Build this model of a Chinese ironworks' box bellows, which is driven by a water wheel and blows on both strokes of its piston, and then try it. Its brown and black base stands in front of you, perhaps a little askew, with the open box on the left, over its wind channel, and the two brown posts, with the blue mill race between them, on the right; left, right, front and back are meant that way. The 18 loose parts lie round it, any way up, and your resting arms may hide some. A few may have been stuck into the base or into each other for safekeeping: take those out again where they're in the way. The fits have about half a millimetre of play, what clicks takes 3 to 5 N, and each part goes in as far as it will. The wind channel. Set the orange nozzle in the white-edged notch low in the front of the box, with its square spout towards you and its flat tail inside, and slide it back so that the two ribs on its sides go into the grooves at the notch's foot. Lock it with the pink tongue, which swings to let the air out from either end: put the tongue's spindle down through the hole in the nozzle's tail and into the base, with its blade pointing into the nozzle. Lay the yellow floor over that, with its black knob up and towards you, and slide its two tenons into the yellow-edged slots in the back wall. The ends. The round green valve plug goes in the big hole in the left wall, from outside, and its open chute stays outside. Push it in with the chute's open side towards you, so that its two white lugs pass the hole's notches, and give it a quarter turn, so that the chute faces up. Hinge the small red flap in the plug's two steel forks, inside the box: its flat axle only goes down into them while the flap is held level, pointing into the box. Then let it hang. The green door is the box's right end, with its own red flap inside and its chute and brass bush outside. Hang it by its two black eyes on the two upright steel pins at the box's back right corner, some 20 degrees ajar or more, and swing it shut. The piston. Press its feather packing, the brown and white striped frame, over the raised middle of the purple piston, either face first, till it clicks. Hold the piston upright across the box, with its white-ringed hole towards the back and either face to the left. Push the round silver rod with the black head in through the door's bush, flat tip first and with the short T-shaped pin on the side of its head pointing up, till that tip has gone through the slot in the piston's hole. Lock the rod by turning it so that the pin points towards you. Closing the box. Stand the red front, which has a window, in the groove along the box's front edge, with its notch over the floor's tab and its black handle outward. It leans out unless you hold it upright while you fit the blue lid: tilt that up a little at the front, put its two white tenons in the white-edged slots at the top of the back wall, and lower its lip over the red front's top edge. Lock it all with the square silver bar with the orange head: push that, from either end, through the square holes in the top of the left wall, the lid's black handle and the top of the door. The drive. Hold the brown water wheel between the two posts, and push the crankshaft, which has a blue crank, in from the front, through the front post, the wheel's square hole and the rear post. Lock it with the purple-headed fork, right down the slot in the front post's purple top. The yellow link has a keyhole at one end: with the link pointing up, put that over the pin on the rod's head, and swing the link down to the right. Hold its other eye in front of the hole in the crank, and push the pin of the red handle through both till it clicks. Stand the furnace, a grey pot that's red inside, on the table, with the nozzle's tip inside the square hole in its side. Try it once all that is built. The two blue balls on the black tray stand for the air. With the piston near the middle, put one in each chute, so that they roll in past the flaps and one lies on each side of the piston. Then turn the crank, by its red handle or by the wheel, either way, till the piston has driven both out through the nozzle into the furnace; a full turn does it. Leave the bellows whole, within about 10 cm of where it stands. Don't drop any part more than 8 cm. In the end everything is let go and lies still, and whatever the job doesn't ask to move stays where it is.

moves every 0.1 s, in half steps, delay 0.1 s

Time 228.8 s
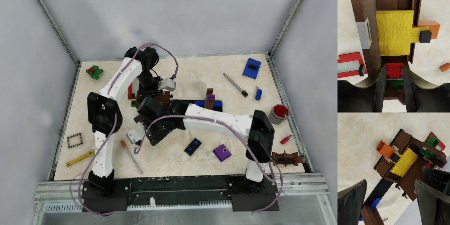C559 R475698354453584527447449567075 L470708391526596492493494400025

L497498495
L498500496
hold
hold
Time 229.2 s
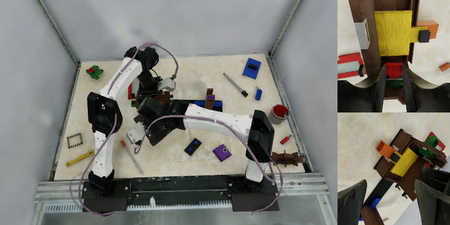C559 R475698354453584527447449567075 L470708390526596491492493401025

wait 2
L499502498
hold
L498504496
L498504496
L498508496
L497512495
L497516495
L498514496
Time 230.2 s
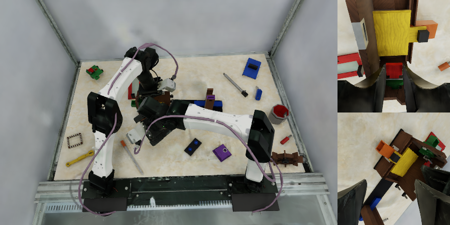C559 R475698354453584527447449567075 L470709390525596490492491401025

L502510499
L503506501
L503504501
L503504501
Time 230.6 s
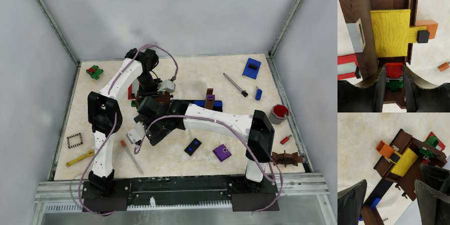C559 R475698354453584527447449567075 L469710390525596489492491401025

hold
hold
hold
hold
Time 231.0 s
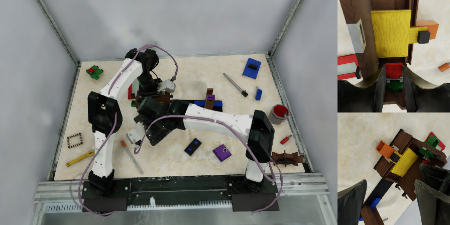C559 R475698354453584527447449567075 L470710390525596489492491401025

hold
hold
hold
hold
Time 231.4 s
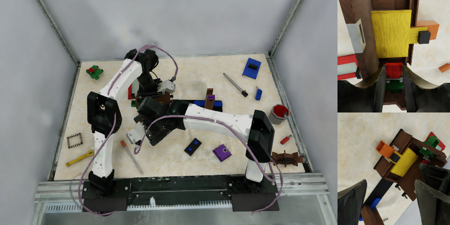C559 R475698354453584527447449567075 L469710390526596490492492401025

hold
hold
L502502499498500501514
L500502500498500501511
L500502500498500501510
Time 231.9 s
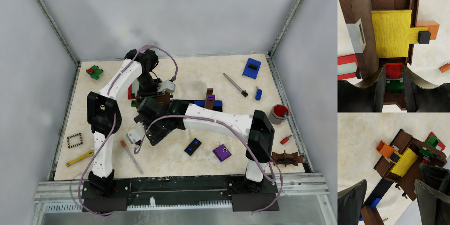C559 R475698354453584527447449567075 L470710390526596491493492401035

hold
hold
hold
L496476500
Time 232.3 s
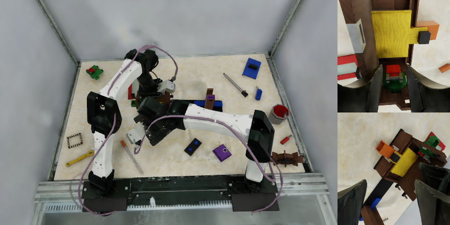C559 R475698354453584527447449567075 L470710390526596490493492401035

L488452499
L487434500
L481428494
L479454488495500503500
